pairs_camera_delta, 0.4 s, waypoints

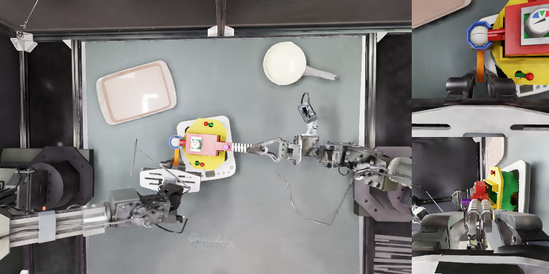R 112 29 630, -96 -9 26, 26 -1 97, 38. L -83 72 714, 4 -35 94, 100 8 -1, 11. Camera 773, -6 3 -100

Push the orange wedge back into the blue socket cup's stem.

R: position x=+6 y=+4 z=+12 rotation rx=+0.2 ry=-2.7 rz=-0.2 grip=-38 | L: position x=+4 y=+1 z=-6 rotation rx=-3.9 ry=-0.2 rz=-0.1 grip=-11
